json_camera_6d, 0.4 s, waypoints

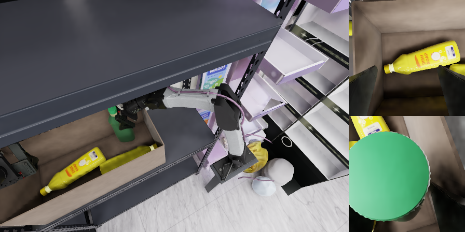R -239 22 728, -84 43 32, -22 -82 53, 72. L -484 152 510, -36 -30 89, 90 -35 24, 87. Camera 800, 0 -55 -84
{"right": {"position": [-0.239, 0.022, 0.728], "rotation": [-0.493, -0.377, -0.784, -0.216, -0.820, 0.530], "gripper": 0.072}, "left": {"position": [-0.484, 0.152, 0.510], "rotation": [-0.242, -0.887, -0.394, 0.903, -0.354, 0.244], "gripper": 0.087}}

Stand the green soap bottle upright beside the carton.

{"right": {"position": [-0.243, 0.017, 0.723], "rotation": [-0.482, -0.384, -0.787, -0.205, -0.825, 0.527], "gripper": 0.072}, "left": {"position": [-0.484, 0.152, 0.510], "rotation": [-0.241, -0.886, -0.395, 0.903, -0.355, 0.244], "gripper": 0.087}}
